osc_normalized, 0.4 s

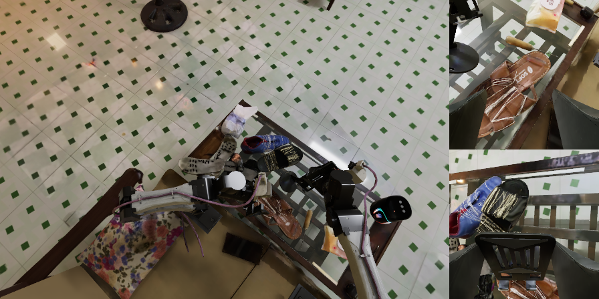R 368 12 309, 73 31 -61, 4 -91 -42, 70. L 168 99 299, 49 -81 -32, -81 -56 16, 73. Camera -28 130 1164, 27 23 -93, 65 -76 0

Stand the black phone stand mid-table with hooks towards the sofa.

[0.051, 0.111, -0.071, -0.379, -0.021, -0.011, -0.27, -0.497, -0.180, -0.429, 0.425, 0.196, -0.226, -0.83]
